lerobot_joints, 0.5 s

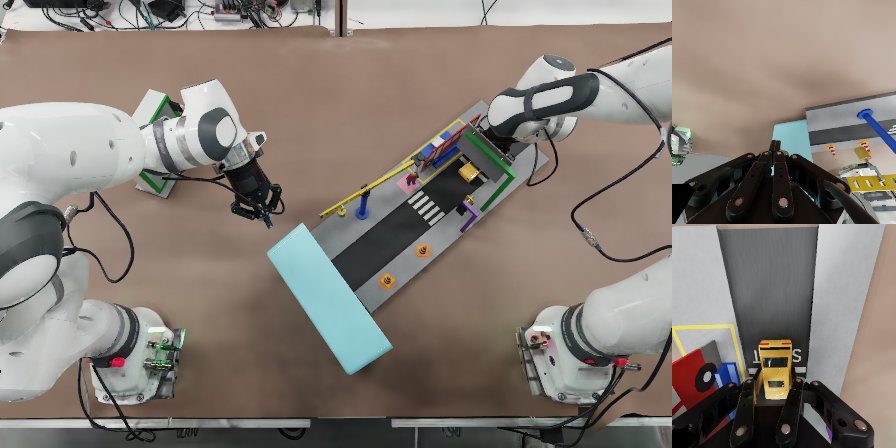R joints -1 22 13 -132 14 147 50, 466 -377 31, -16 20 -97, -77 -64 0, 43. L joints -95 11 58 -138 -47 117 -29, 255 191 135, -50 -26 -82, 43 -90 2, 0. Camera -80 21 1045, 34 1 -94, 0 -100 -1
{"right_j1.pos": -0.6, "right_j2.pos": 21.8, "right_j3.pos": 12.8, "right_j4.pos": -132.0, "right_j5.pos": 14.4, "right_j6.pos": 146.8, "right_j7.pos": 50.3, "right_grip.pos": 51, "left_j1.pos": -95.4, "left_j2.pos": 11.1, "left_j3.pos": 58.3, "left_j4.pos": -138.0, "left_j5.pos": -47.5, "left_j6.pos": 116.6, "left_j7.pos": -29.5, "left_grip.pos": 0}

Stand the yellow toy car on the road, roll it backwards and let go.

{"right_j1.pos": -3.9, "right_j2.pos": 25.9, "right_j3.pos": 10.4, "right_j4.pos": -125.0, "right_j5.pos": 13.2, "right_j6.pos": 142.1, "right_j7.pos": 45.6, "right_grip.pos": 3, "left_j1.pos": -95.4, "left_j2.pos": 11.1, "left_j3.pos": 58.3, "left_j4.pos": -138.0, "left_j5.pos": -47.5, "left_j6.pos": 116.6, "left_j7.pos": -29.5, "left_grip.pos": 0}
